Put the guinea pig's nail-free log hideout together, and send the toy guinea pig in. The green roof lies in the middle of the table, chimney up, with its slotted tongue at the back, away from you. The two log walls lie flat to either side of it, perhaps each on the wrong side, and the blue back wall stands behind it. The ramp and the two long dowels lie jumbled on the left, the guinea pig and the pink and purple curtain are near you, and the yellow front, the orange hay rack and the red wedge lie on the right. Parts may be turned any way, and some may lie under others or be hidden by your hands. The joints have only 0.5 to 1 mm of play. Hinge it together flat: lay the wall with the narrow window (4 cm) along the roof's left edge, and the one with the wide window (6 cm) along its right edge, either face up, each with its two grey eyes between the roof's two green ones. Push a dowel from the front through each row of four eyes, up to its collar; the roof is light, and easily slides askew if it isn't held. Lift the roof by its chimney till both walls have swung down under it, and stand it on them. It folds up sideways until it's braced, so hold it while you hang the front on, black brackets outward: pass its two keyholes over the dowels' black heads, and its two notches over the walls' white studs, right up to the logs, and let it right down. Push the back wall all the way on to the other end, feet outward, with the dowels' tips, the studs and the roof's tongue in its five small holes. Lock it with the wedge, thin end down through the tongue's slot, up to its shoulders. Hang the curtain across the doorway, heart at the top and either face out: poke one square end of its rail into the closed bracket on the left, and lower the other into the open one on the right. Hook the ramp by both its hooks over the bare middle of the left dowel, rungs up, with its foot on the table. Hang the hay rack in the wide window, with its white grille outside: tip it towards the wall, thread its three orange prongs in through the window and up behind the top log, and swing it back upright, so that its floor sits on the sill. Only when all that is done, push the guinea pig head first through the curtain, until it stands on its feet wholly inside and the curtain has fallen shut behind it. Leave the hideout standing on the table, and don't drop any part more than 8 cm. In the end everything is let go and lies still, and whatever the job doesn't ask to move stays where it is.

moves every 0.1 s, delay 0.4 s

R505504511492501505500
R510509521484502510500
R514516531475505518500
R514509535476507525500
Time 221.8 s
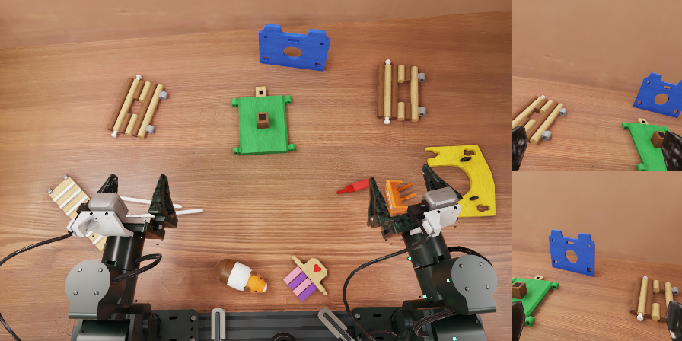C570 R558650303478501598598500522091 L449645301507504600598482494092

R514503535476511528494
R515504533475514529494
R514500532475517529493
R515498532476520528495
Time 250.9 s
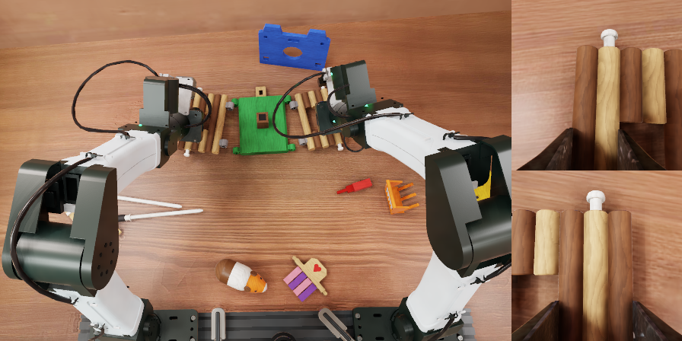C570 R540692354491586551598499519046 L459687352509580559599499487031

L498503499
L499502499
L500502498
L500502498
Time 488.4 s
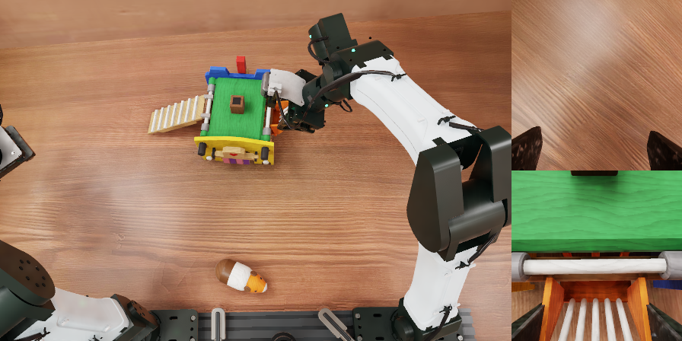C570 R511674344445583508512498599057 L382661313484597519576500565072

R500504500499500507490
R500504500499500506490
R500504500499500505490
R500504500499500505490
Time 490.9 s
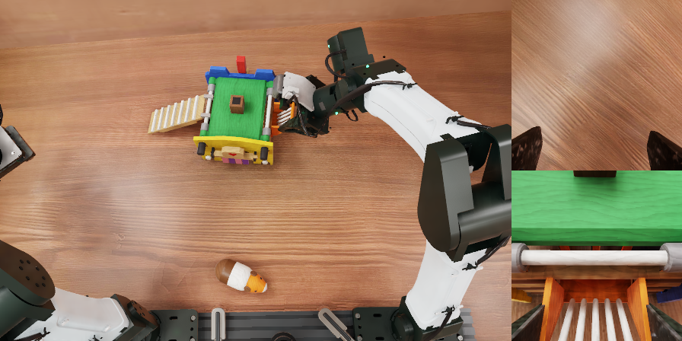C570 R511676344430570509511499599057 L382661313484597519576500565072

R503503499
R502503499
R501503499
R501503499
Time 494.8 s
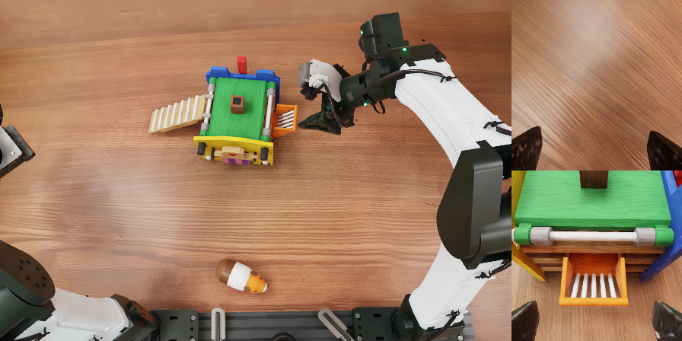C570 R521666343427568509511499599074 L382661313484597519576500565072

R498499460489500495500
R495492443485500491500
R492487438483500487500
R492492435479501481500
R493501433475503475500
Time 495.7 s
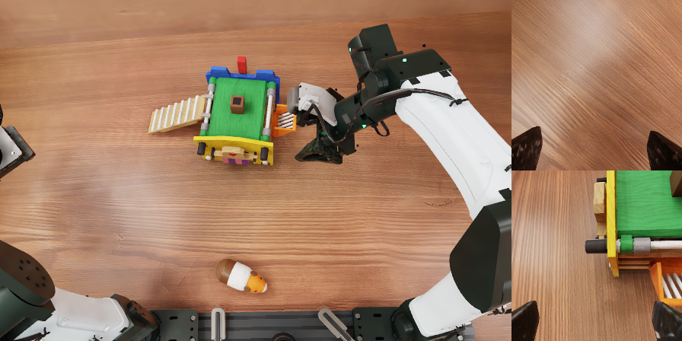C570 R517657319436576491508519598074 L382661313484597519576500565072

R484530456495509454500
R481533457501509452500
R475534459508509455500
R471535462514509458500
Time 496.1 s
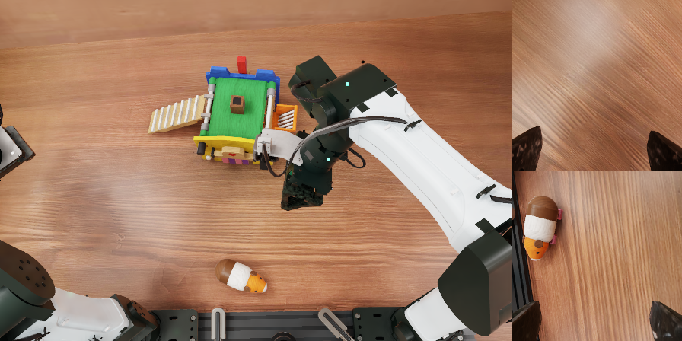C570 R511660296465589470516537591069 L382661313484597519576500565072

R472532468516509466500
R473530474517508473500
R477526481516507481500
R479523486514506486500
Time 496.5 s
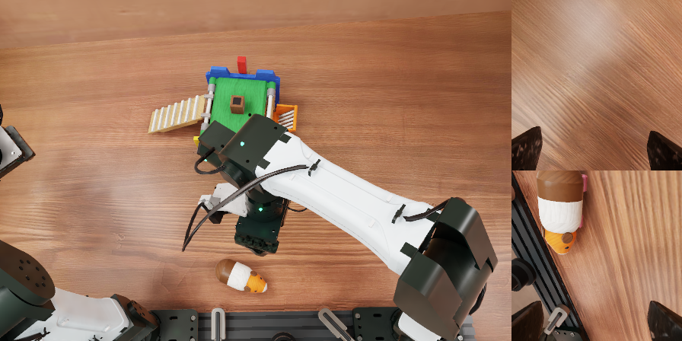C570 R500667278506595469529528591068 L382661313484597519576500565072

R489525494510505490500
R496528501508504493500
R501524505506503495500
R507520504504502493500
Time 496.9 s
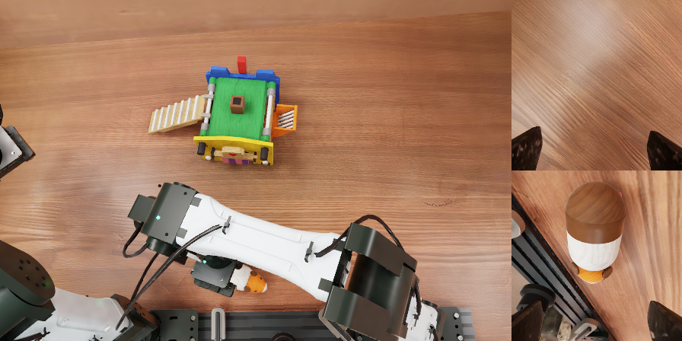C570 R489674266526594480536510593068 L382661313484597519576500565072

R510517502503501491500
R509516503503500492500
R508517503503500492500
R508517503502500492500
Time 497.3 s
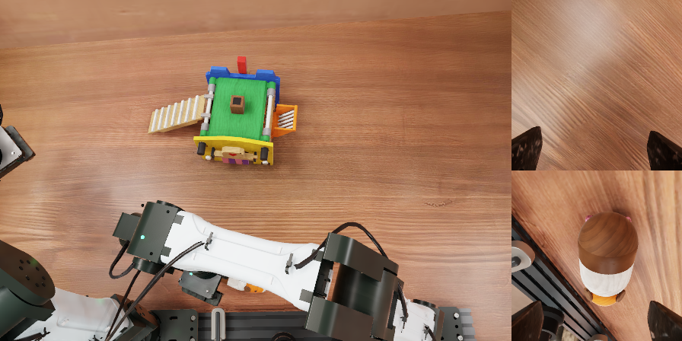C570 R485677264525595484539505592068 L382661313484597519576500565072

R508514502502500493500
R505509501501500496500
R502503500
hold
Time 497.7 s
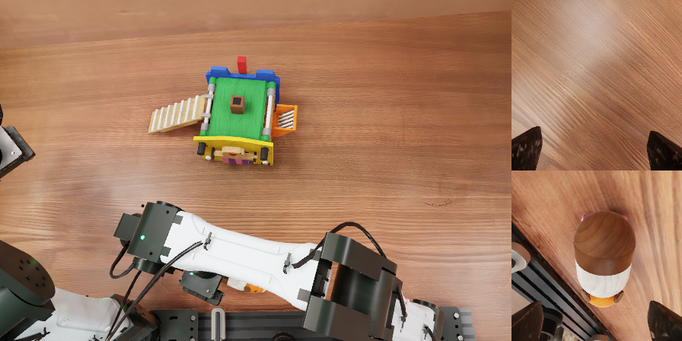C570 R485678265528595485540503592068 L382661313484597519576500565072

hold
hold
hold
hold
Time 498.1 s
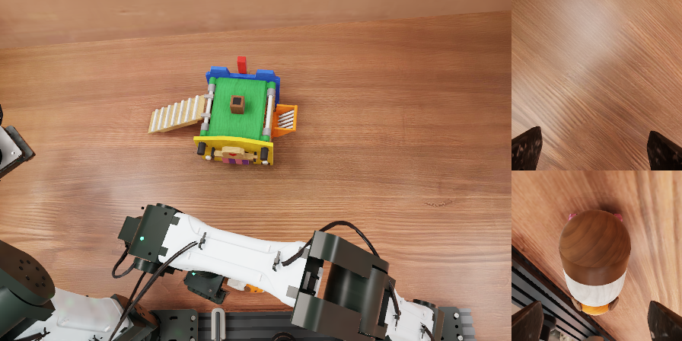C570 R487681265532594486540500592068 L382661313484597519576500565072

R500502500
R499504500
R498509501
R497513502
R497515502
R498513502
R499511502
R499506502
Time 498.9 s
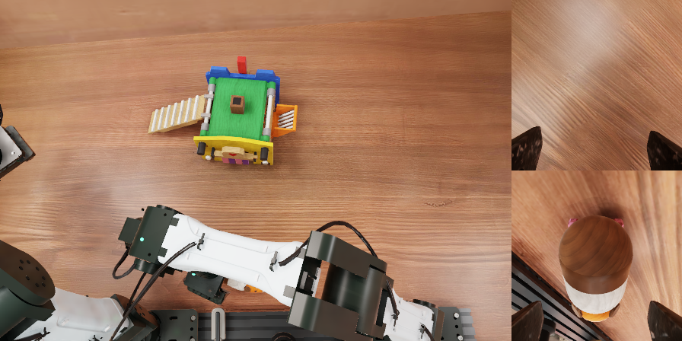C570 R487683265532594486540500592068 L382661313484597519576500565072

R499505502
R498506502
R498507502
R499508502
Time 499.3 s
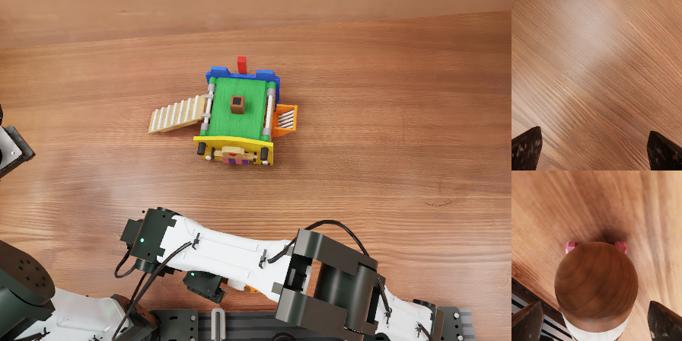C570 R486688266532594486540500592068 L382661313484597519576500565072

R499506502
R500504502
R500501501
hold
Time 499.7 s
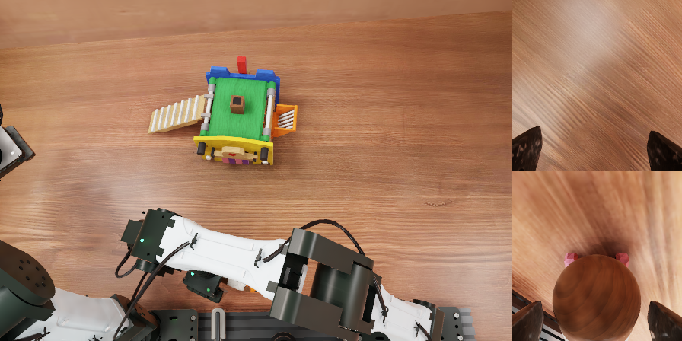C570 R485690266532594486540500592068 L382661313484597519576500565072

hold
hold
R500500501500500501460
R500500501500500501460
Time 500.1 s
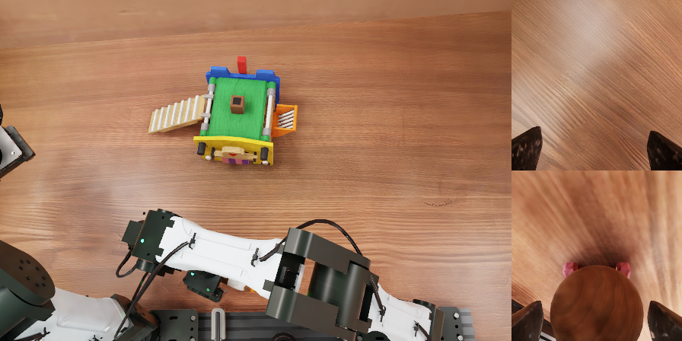C570 R485691266533593486540500592068 L382661313484597519576500565072

R500499501500500500460
R500499500500500501460
R500499500500500501460
hold
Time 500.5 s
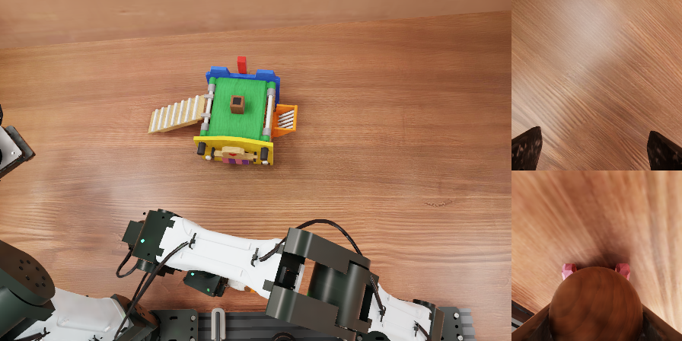C570 R485691266533593486540500592047 L382661313484597519576500565072

hold
hold
hold
hold
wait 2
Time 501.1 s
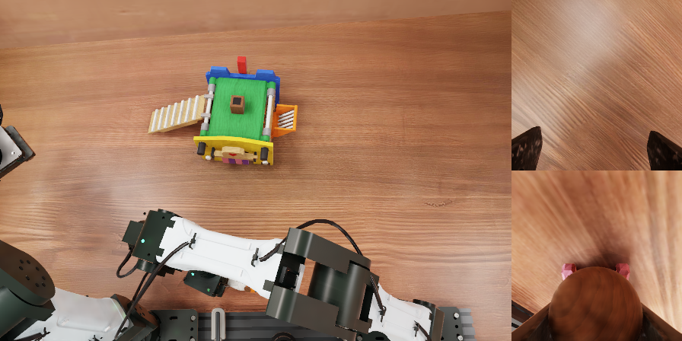C570 R485691266532594486540500592047 L382661313484597519576500565072

R500485508500494503490
R501471517501488506490
R500469529501476510490
R499467540502467513490
R498472540503459514490
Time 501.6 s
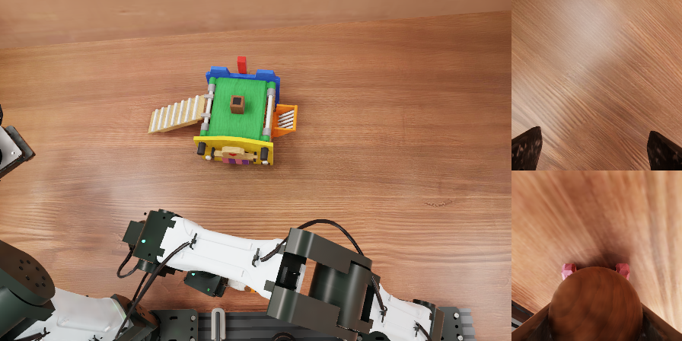C570 R485691266532594486539500592047 L382661313484597519576500565072

R498478536503455512490
R499482530504452508490
R499484528505452507490
R498485528506451505490
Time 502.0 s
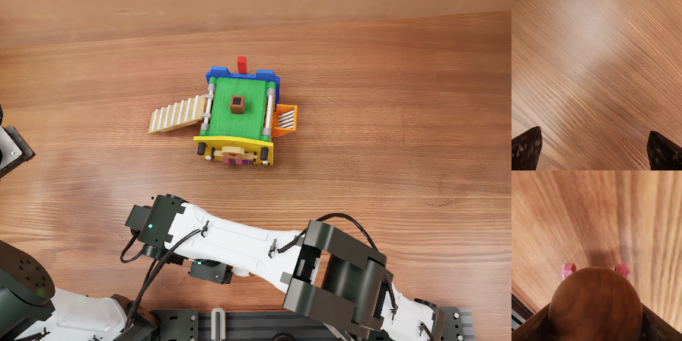C570 R486687271529595490524504597047 L382661313484597519576500565072

R499485527507452504490
R498488527508452501490
R499490526509452499490
R499495527509452496490
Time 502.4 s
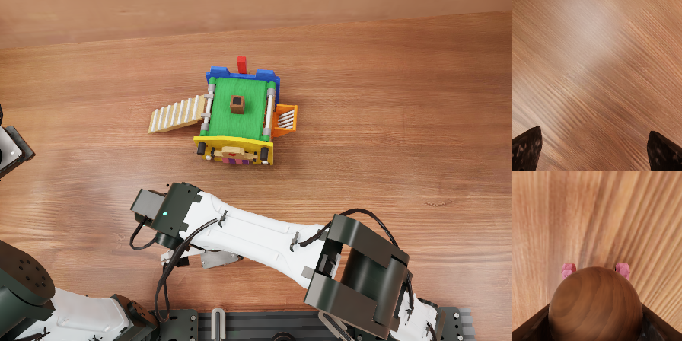C570 R485684281519598503474502596048 L382661313484597519576500565072

R500498528510452494490
R499498531511453493490
R499496533512454492490
R499495536511460492490
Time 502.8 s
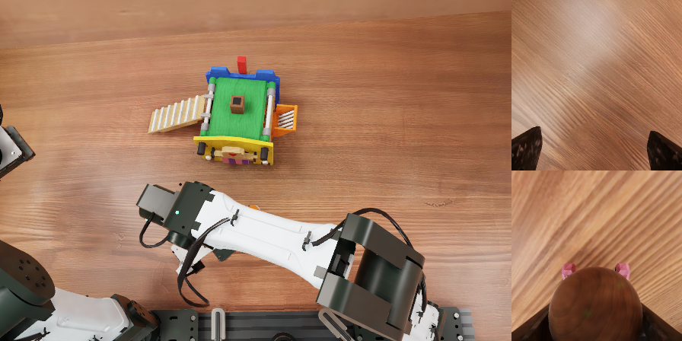C570 R484685287512598515433497574048 L382661313484597519576500565072

R500496538511465492490
R501498534508476494490
R503501527506485495490
R503501519504492496490
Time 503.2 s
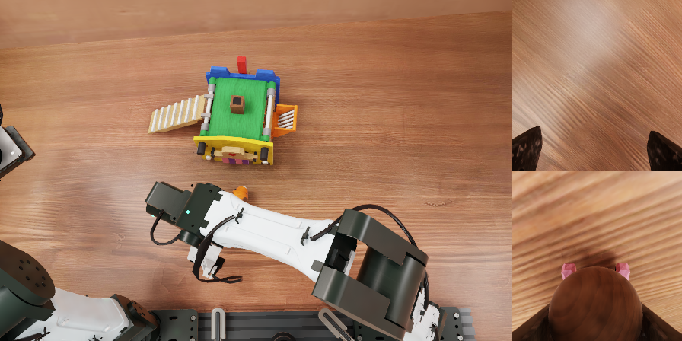C570 R483690294507596527407496536048 L382661313484597519576500565072

R502502514502496497490
R502503511502499498490
R501503510
R501503509
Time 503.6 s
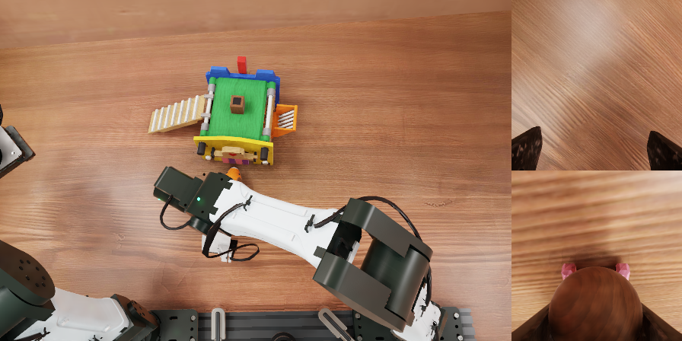C570 R483690303502594534401498513048 L382661313484597519576500565072

R502503508
R502503507
R502502507
R502502507
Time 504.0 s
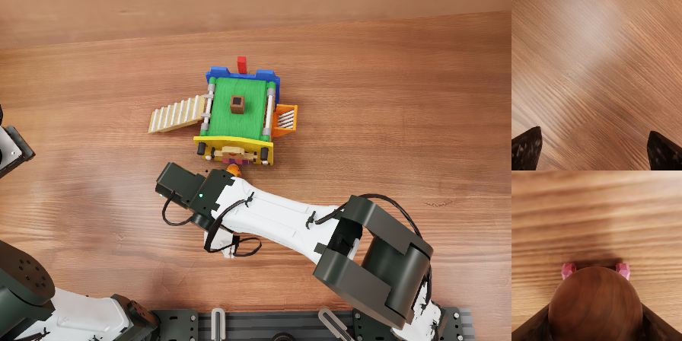C570 R483691304502594535401498511048 L382661313484597519576500565072

R501501506
R500500505
R499500504
R499500504
R498500504
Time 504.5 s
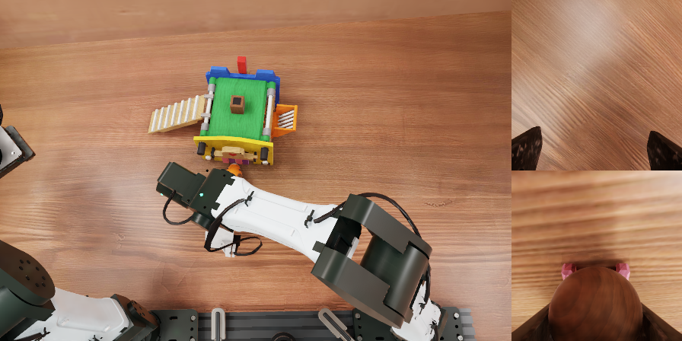C570 R484691305503594535401499511048 L382661313484597519576500565072

R499500502
hold
hold
hold
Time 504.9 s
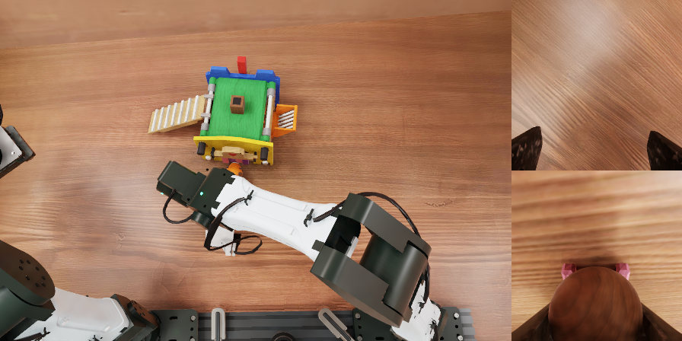C570 R484691305503593536401499511048 L382661313484597519576500565072

R499500500500500500519
R499500500500500500519
R499500500500500500517
R498496499
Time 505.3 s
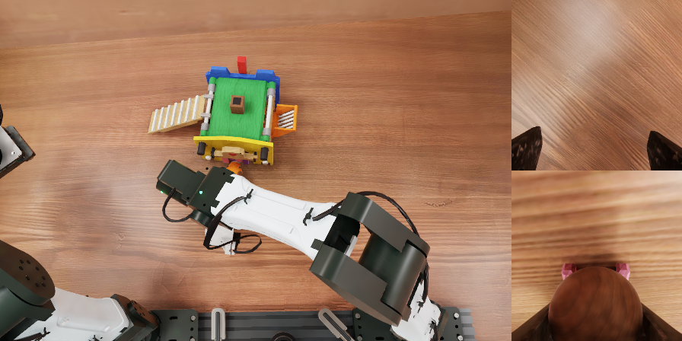C570 R484691306503593536401499511048 L382661313484597519576500565072

R497495499
R497495499
R497495499
R494474498501499503500
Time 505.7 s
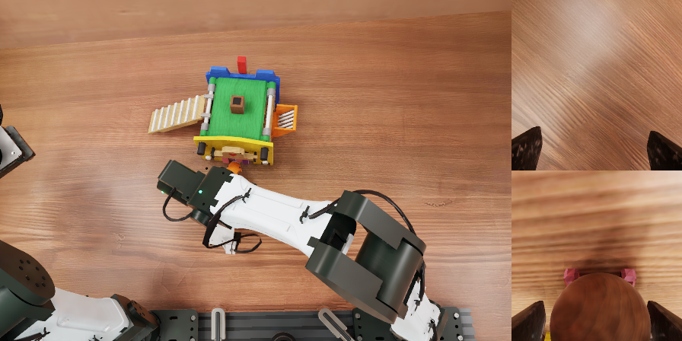C570 R484693306505593536401501512065 L382661313484597519576500565072

R490453498502499505500
R494448494503507508500
R499451492504514511500
R502462486504525513500
R502471485504533515500
R501476486504539517500
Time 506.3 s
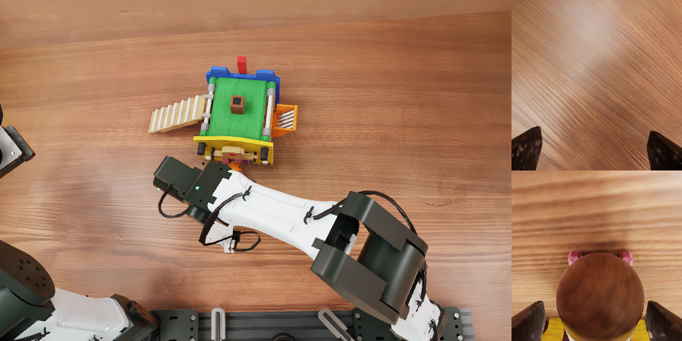C570 R484689306506593535401502512066 L382661313484597519576500565072

R500477489505542519500
R500477491506544521500
R499478491506544522500
R500481491506544522494
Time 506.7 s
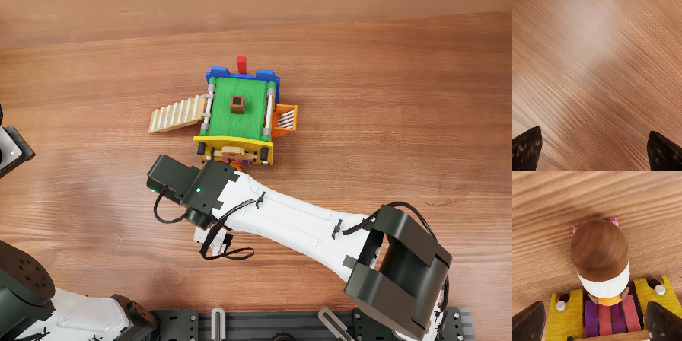C570 R485677303505593537406491534066 L382661313484597519576500565072

R500484492506544522494
R501488492505544521492
R502492492505544521495
R503494492505544521492
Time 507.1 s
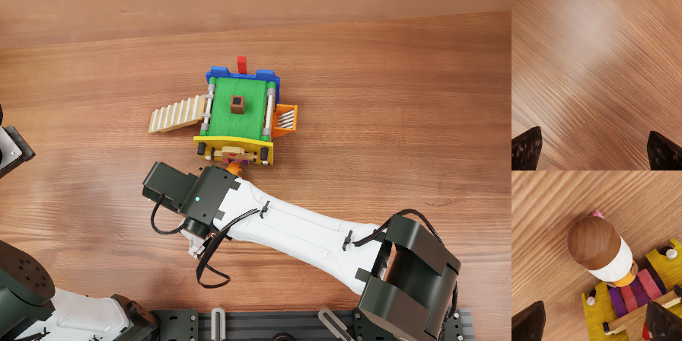C570 R486673301505592539426477564066 L382661313484597519576500565072

R503495492505544521494
R505498491505544520492
R505500491505544520495
R506502491505543520492
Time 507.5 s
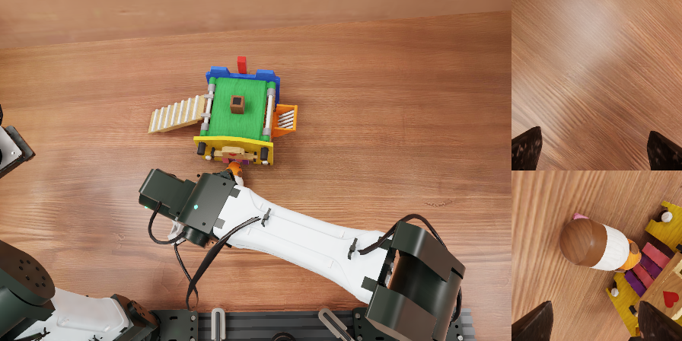C570 R485671299505591542469461587054 L382661313484597519576500565072

R507504492505543520494
R506505493505543521491
R504504493506543522494
R504505493506543523490
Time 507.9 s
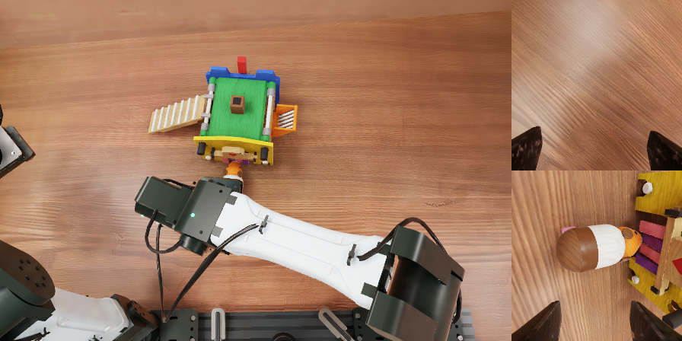C570 R484670298506589544515455588044 L382661313484597519576500565072

R503506493507542523493
R503508493506542523491
R503509493507542523494
R502514493506542524500
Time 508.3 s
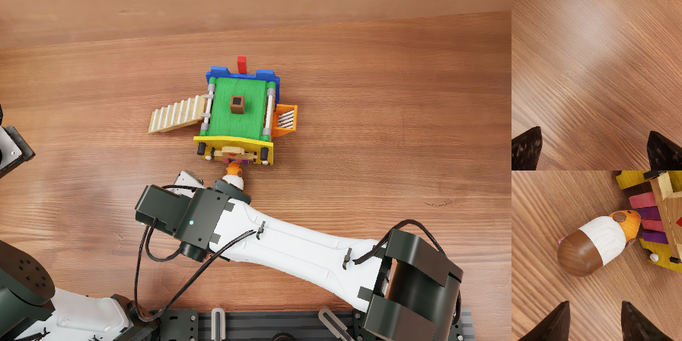C570 R485672297507589546557459571033 L382661313484597519576500565072

R502518493506542523500
R501523491505539521500
R500527491505536519500
R502533492504528513500
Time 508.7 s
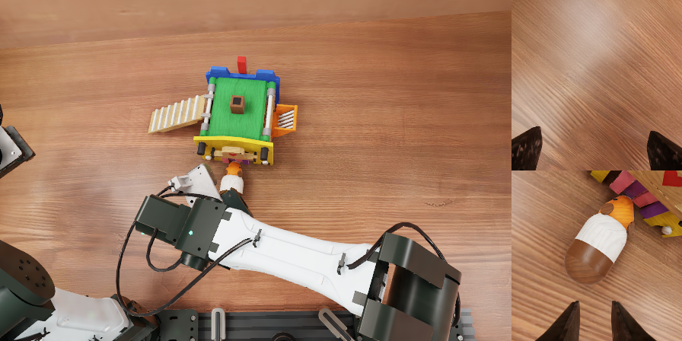C570 R484674296505587548588473539022 L382661313484597519576500565072

R505536494504521508500
R508534498503514503500
R510533500503508500500
R510524500502505498500
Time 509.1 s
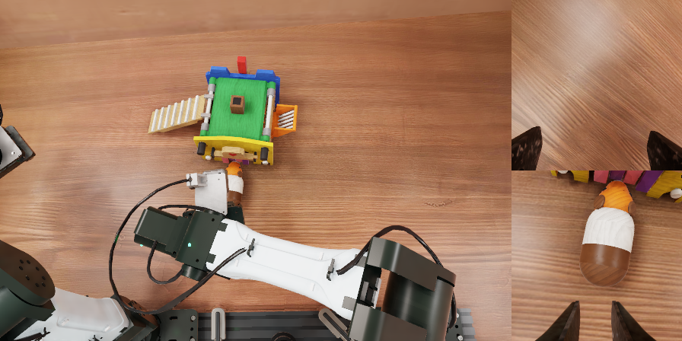C570 R481678295502586551600495504022 L382661313484597519576500565072

R511517499502503496500
R510511499502502496500
R510510498501501496500
R510510498501501496500
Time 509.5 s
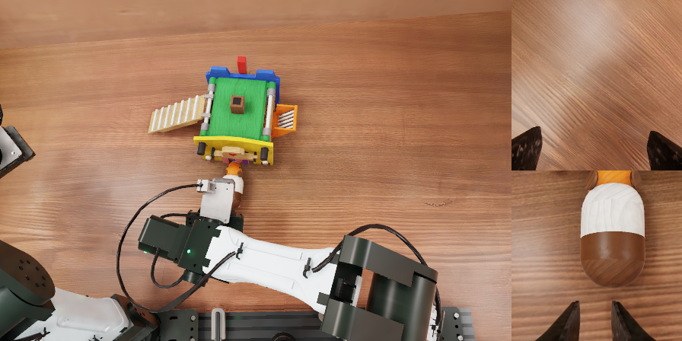C570 R480686295502585553600503491022 L382661313484597519576500565072

R509511498501501497500
R507509498501501497500
R505506498
R502502498
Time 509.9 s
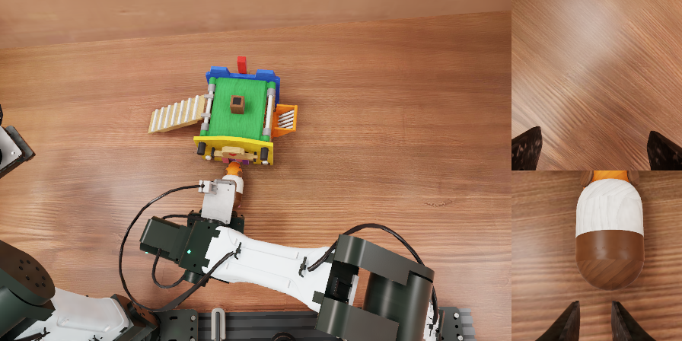C570 R481687295504584553599503489022 L382661313484597519576500565072

hold
hold
hold
hold
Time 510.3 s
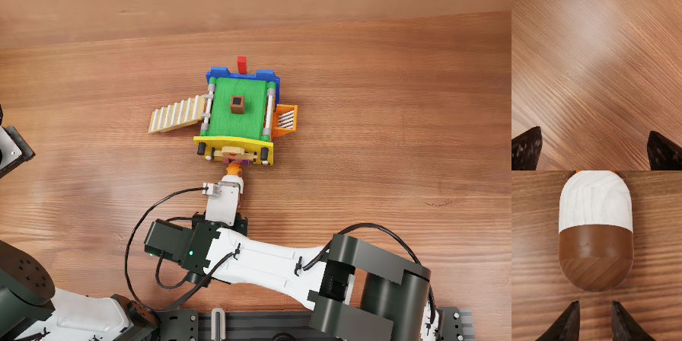C570 R483690295506584554599500488022 L382661313484597519576500565072

hold
R500499506503500500500
R501499512506500499500
R502499520511500499500
R504499526515500497500
R506500529517500495500
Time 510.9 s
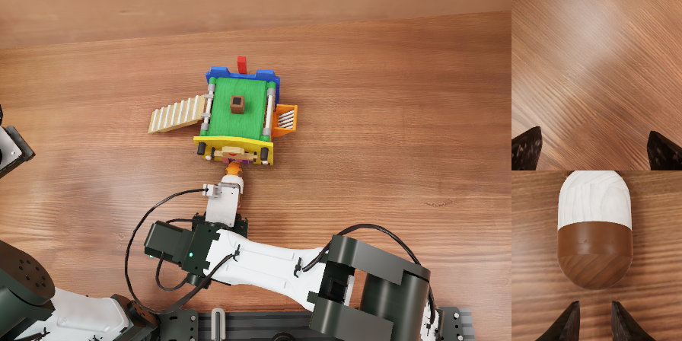C570 R483690295506584555599500488022 L382661313484597519576500565072

R508499532518500494500
R511498535519501494500
R513497536519501493500
R514496536519502492500
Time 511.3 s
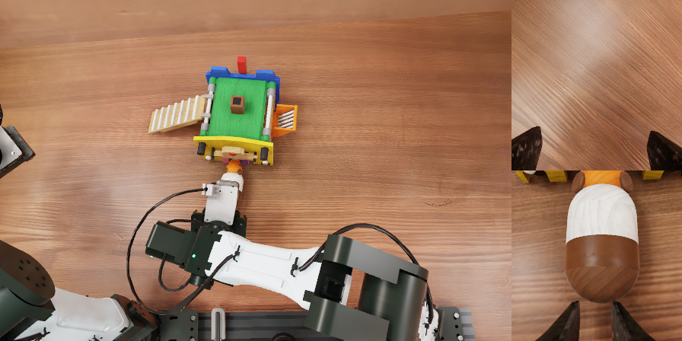C570 R481690299505577563599503489022 L382661313484597519576500565072

R513497535518501491500
R514497534518501491500
R515497533518502490500
R516498532517502489500
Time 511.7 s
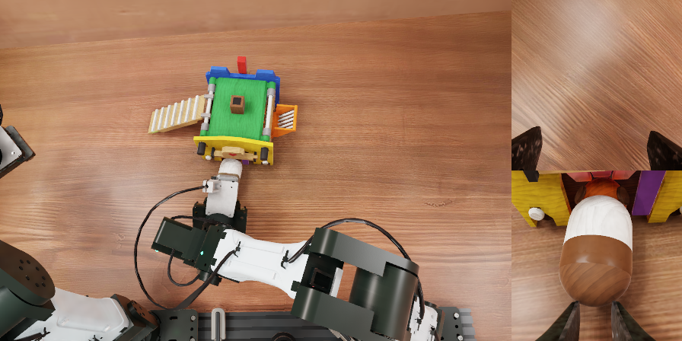C570 R482690307505564577599506489022 L382661313484597519576500565072

R515499531516502488500
R514499523510502488500
R513500519508501487500
R510499518508501491500
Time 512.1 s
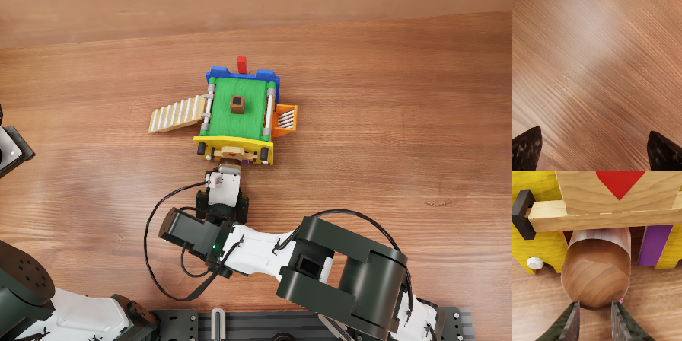C570 R482690317505546588599509489022 L382661313484597519576500565072

R511502516506501491500
R511504514504501490500
R510504514504501491500
R509504512502501492500
